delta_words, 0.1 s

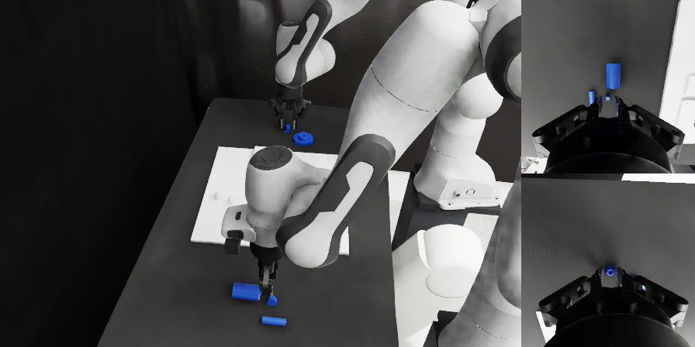R 88 850 1266, 0 100 0, 99 0 -11, 30. L 17 808 613, 0 100 -1, 12 1 99, 26. Camera 880, 0 64 77, 100 0 0

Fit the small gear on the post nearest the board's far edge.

R right 0 close 1 L right 5 down 6 near 4 tipaway 1 ccw 1 close 1
